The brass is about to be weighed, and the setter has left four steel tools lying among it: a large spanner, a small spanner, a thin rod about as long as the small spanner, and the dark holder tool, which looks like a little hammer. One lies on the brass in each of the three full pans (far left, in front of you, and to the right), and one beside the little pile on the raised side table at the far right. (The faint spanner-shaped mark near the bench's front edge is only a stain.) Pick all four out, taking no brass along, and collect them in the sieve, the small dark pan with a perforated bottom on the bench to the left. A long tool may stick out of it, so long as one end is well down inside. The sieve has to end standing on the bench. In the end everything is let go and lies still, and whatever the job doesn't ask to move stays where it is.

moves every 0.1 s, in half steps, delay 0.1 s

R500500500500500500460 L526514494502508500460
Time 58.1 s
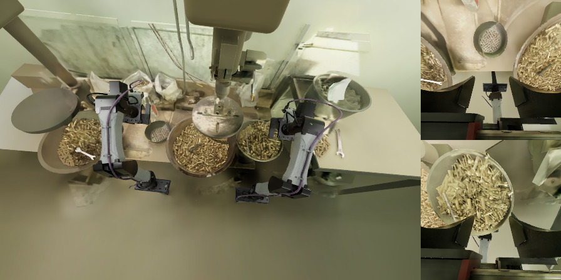C562 R596660337504588547599501490087 L414661353505589546600498493087

R500500500500500500460 L551526488502516498460
R490500499500500500460 L573536480504522498460
R478500498502498500481 L579528479510524497482
R468500497502498500488 L577524481514522495489
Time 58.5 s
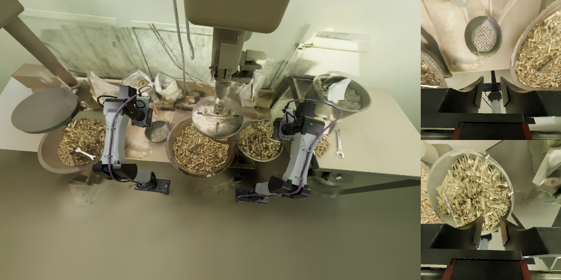C562 R596660337504588546599501490037 L421667351510590542599497484037

R461496495 L575526484516520495500
R461488491506500498500 L575530486516520495500
R459486489508500497500 L577530487515520493500
R471486486510502497500 L554516495514514495500
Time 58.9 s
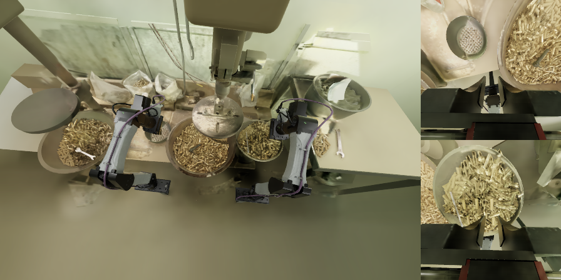C562 R589662337501589545600502494030 L434674347518589542595496468031

R469486487510504497500 L552516496514512495500
R465488487510504497500 L558522493513514493500
R453488490510502497500 L571532484513520493500
R467488491508504497500 L555518489513514493500
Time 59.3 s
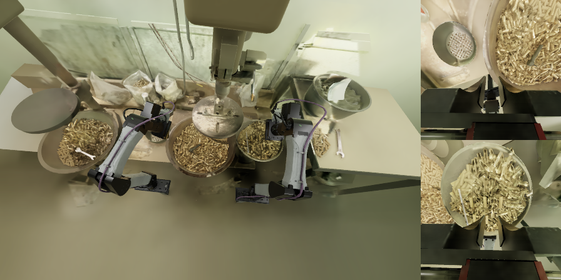C562 R583662336501589546600501497030 L444680344525588542590495458031

R471488490510504497500 L556516493515512493500
R471488490510506497500 L560518495515514493500
R461488487510502497500 L571528486513520493500
R471486490510504499500 L554518493511514493500
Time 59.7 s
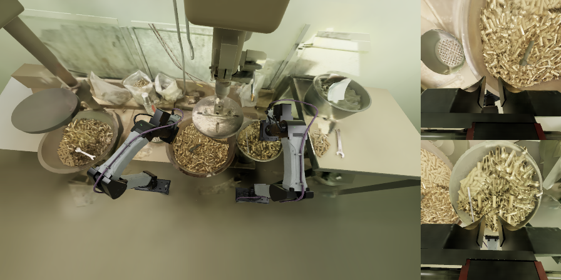C562 R576662336500588547600500499030 L454686341531586541585495447031

R475488490510506499500 L556514495513512491500
R475490490510506499500 L564514495515514491500
R467490491510504499500 L577520485515520491500
R479488492510504499500 L556510493513512491500
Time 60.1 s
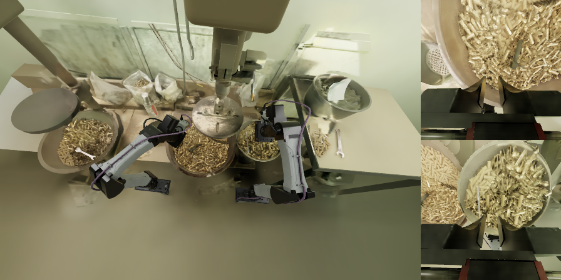C562 R570662335500588548600500500030 L463691338537584539578495437031

R483488493510506499500 L552498502515508489500
R485488493510506499500 L550492504515506489500
R481488492510504499500 L556492499513510489500
R485488491510504499500 L550494498511508491500
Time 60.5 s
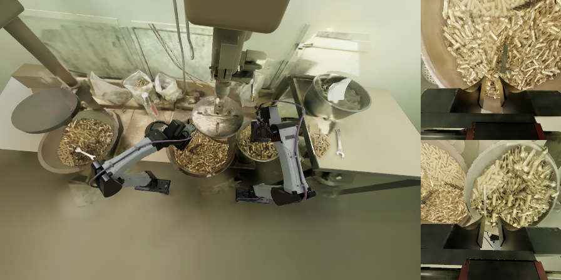C562 R566662334499587549600500501030 L472692336543581540572496431031

R493486493510506499500 L533498505507502493500
R496486494510506499500 L527498506507502493500
R498486494510504499500 L523496506506500496500
R496488494510504499500 L524496504506502496500
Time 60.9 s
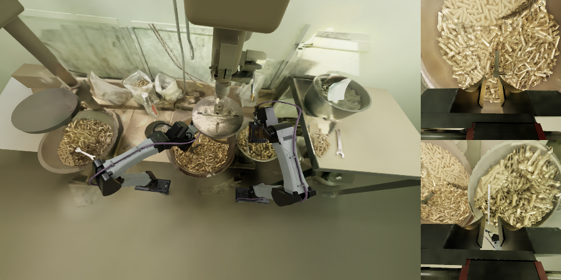C562 R563662334500587550600500502030 L477691335548578541569496427031

R496488494510504499500 L524494502506502496500
R496488494508504499500 L524492504505502494500
R496486494508504499500 L527488506507502493500
R498486494508504499500 L527488506507502493500
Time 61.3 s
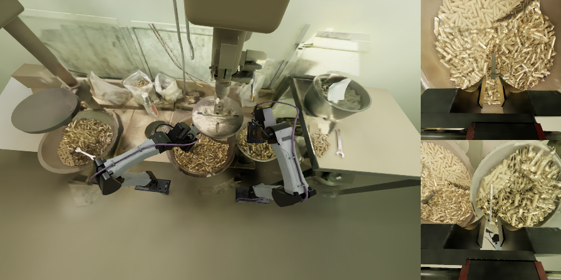C562 R561662333500586551600499502030 L480691335549577540567496426031

R499488494508504499500 L521488506505500494500
R504488496508504499500 L515488507505498494500
R506488496508504499500 L511490509504496496500
R506488496508504499500 L511490509504498496500
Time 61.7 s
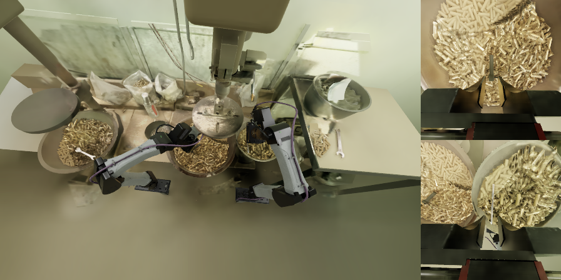C562 R561662333500586551600499502030 L481691334551576540566496425031

R506488496508504499500 L511490507504498496500
R504488496506502501500 L511490507504498496500
R504492498 L509488507504498496500
L506490505
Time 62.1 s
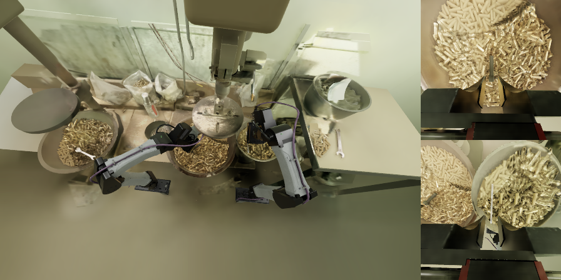C562 R561661333500585553600499501030 L482690335551576541566496425031

L504492504
L504492504
L502494502
L502494502
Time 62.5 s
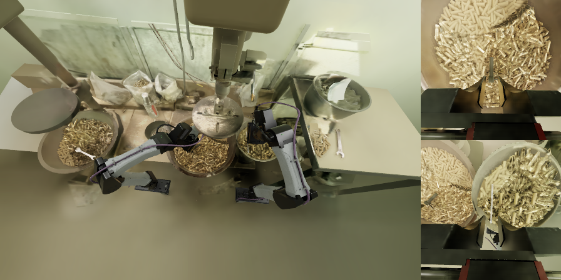C562 R561661333500584554600500501030 L482690335551575542566496425031

hold
hold
hold
hold
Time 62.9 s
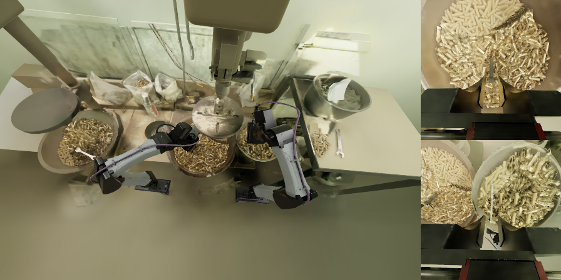C562 R561661333500584554600500501030 L483689335552574542566496425031

hold
R499522506500500500500 L502522502
R499540510 L504538504
R499542508502502500500 L504546506
R499532512 L500556502
R499518514508502503500 L500552502
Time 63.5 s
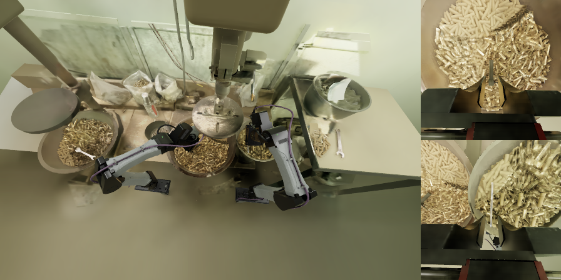C562 R561668333501586551600498501030 L484692336553573543566496425031

R499516514508502501500 L502548502
R501514512506502501500 L500544502
R501512510 L498538500
R501510508 L498536498
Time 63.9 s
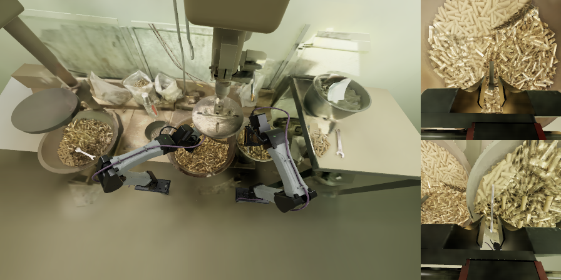C562 R561672334501585552600499500030 L485696337553573543566496425031

R502508506 L496536498
R502510506 L496540498
R502510504 L494542497494500504500
R502506504 L494536497496500504500
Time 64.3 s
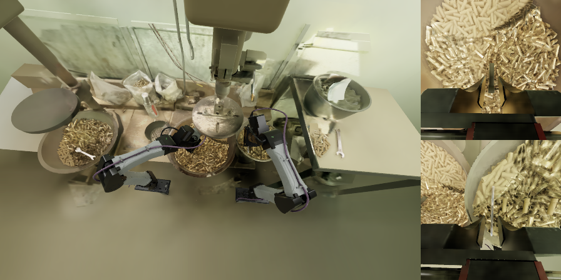C562 R561674335501585553600499500030 L486698338553573543566496425031

R502504502 L494530495
R502504502 L492526495
R502504500 L489526493496500504500
R502504500 L489528493494500504500
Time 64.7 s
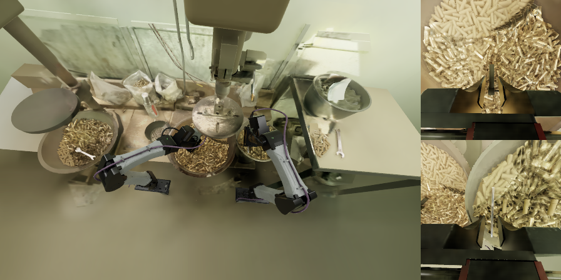C562 R561674336500584555600500500030 L486699338553573543566496425031

R502504500 L489528493494500504500
R502504500 L489522493496500504500
R502504500 L496512494
R502504500 L498508496
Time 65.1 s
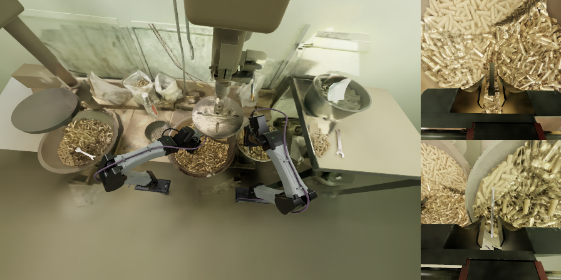C562 R561674336500584555600500500030 L485701338552574543566496425031

R502504498 L494508497
R502504498 L494508497
R502504498 L494508495
R502504498 L496508494
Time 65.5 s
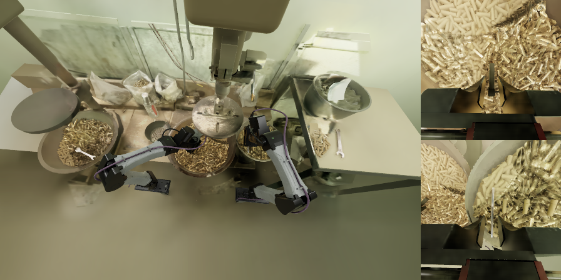C562 R561674336500584555600500500030 L486701338553573543566496425031

R502504498 L494508495
R502504498 L494508495
R502504498 L494508495
R502504498498500498470 L496508494496500502469
R502504498498500498470 L494508495496500502469
R498504496498498500485 L492508495498500504484
R494504497 L493508493496500504488
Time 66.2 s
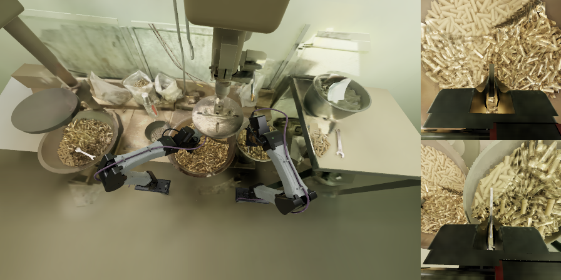C562 R562674336502583555600499499005 L486701338553573544567496425013

R496504496 L493508493496500504488
R496504496 L492508495496500504488
R494478499 L494480497
R492452499 L498452500
R492430499 L494430495
R492414497 L492412495
R497440490 L500420502505500494490
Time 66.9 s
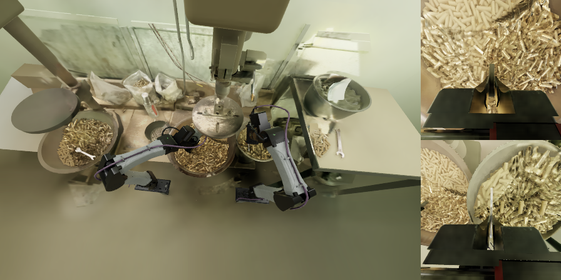C562 R561669338502583555600499499005 L484699336549577540567497426013

R499468484 L504434506507500491490
R501492484494498501496 L509446509509500489490
R497492488 L513444513511500487490
R496488494 L517440517513500485490
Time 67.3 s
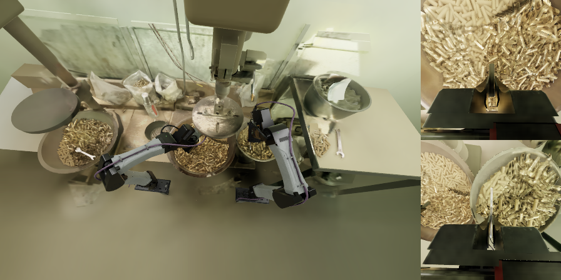C562 R561664337502584555600498499005 L482697335546580538567497426013

R494488495 L519438516513500485490
R494486497 L517444517513500485490
R494490499 L513458511509500489490
R494494499 L506480505505500494490
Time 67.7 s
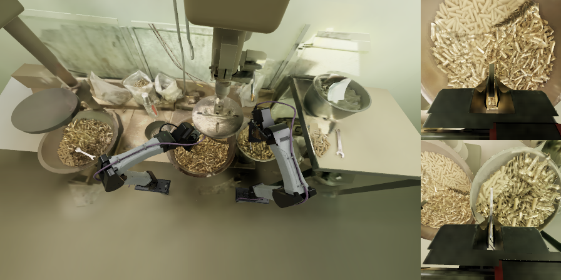C562 R561663336502584555600498499005 L483692336550577541567496426013

R496500498 L504494506
L504500504
L502500504
L504500504
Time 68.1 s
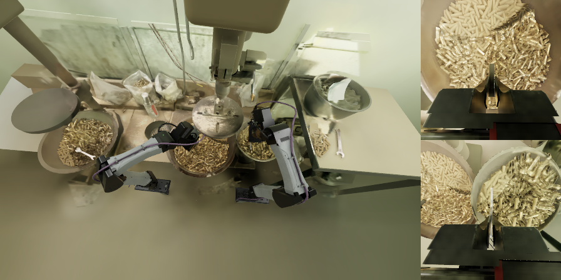C562 R561663336501584554600499500005 L484690336551575542567496426013

L502500504
L502500504
L502500504
L502500504
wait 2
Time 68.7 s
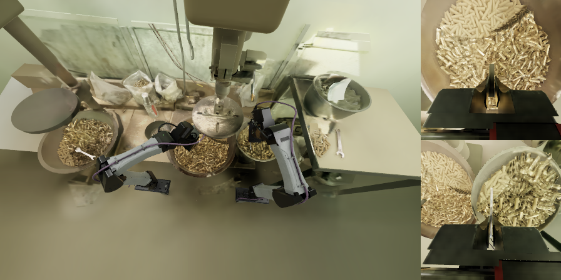C562 R561663336501584554600499500005 L484690337551575542567496426013

hold
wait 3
R491498489505504510496 L470508499501494506490
R480496474510508521496 L440512497501490512490
R469496462514510529496 L412510503501482516490
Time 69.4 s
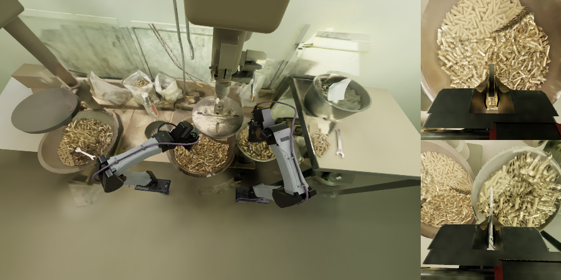C562 R561663335500584554600501499005 L483689337551574543568496426013

R460490457519510535496 L396508507500478518490
R457486464521510536496 L388512509498476522490
R451494470519510539496 L391510513496474522490
R446500474519508539496 L397504517496474522490
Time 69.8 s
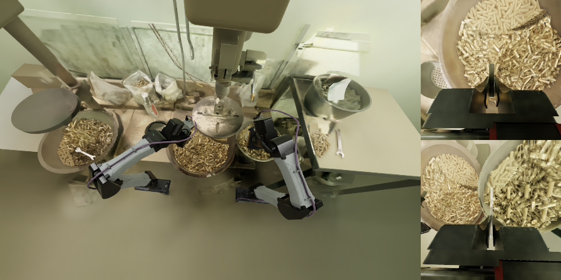C562 R556663327491580560599514496005 L471686342544573552576500435013

R442504475519508539496 L402496522496474522490
R455496488517506531496 L427492514498482518490
R453500492517508531496 L431478520501482514490
R449506494519510531496 L432474526501482512490
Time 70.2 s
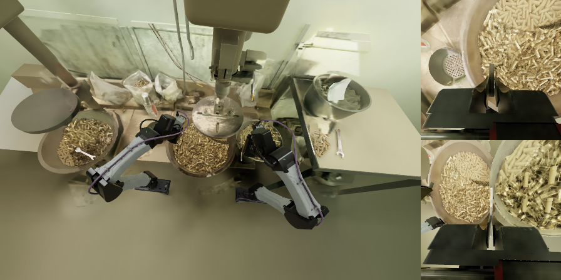C562 R549665321479574563596529497005 L459685347532576557585504447013

R438518483519508533496 L421470535501476512490
R457504494518510529496 L438478525499484512490
R454502504519514531496 L440496525497484514490
R445508509519514533496 L434514530493484515490
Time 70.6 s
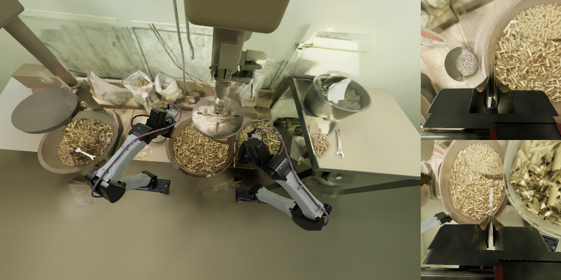C562 R540670315469569565591540500005 L449679353524573564590507458013

R430522502519510535496 L421518539493478515490
R447510509517512531496 L438514529495484512490
R447498516517514533496 L446516531497486510490
R441494519519514533496 L445522537499486510490
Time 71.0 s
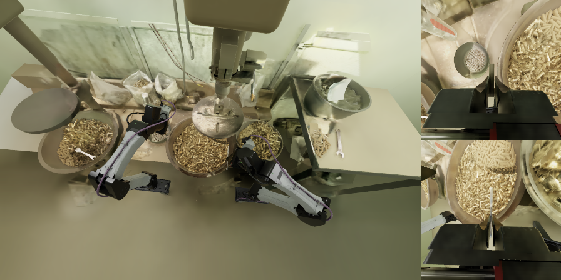C562 R531677312462564567587549502005 L438682358514575564594510468013

R429506512519510533496 L432530548499482510490
R443500513514510527496 L447530541499486508490
R442494521514512527496 L449538538499488508490
R434490524516512527496 L447548537499486510490
